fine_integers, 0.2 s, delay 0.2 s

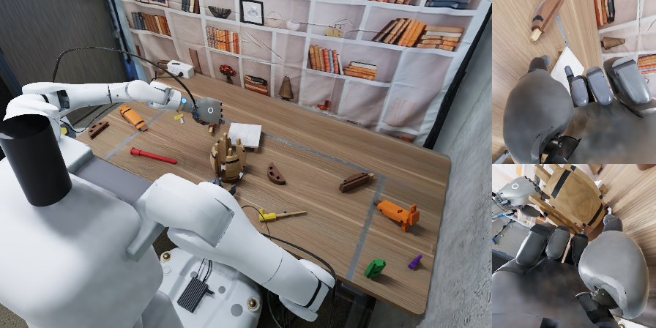R 413 -27 44, 100 -8 0, -8 -100 -4, 46, tips -65 -136 233, -63 -194 232, -28 -136 138, -7 -141 132, 7 -152 120. L 606 144 132, 63 34 -70, 57 -81 11, 33, tips -65 146 221, -66 190 221, -32 148 126, -15 158 120, 5 162 111. Camera -231 -439 965, 60 31 -73, 46 -89 0
41345,-2711,4412,21940,-1327,22013,4590,-6521,-13594,23291,-6268,-19356,23216,-2823,-13623,13757,-680,-14101,13247,686,-15209,12037,60643,14434,13185,-26319,-8966,-11544,3342,-6543,14568,22067,-6627,19036,22119,-3181,14846,12555,-1524,15756,12018,461,16180,11104

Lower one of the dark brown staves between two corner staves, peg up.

41363,-2709,4465,21916,-1358,22024,4937,-6521,-13597,23291,-6234,-19272,23209,-2823,-13621,13760,-680,-14101,13247,686,-15209,12037,60448,16425,8668,-25760,-6183,-13585,3379,-6544,14567,22067,-6627,19036,22120,-3179,14842,12563,-1524,15756,12018,459,16184,11099
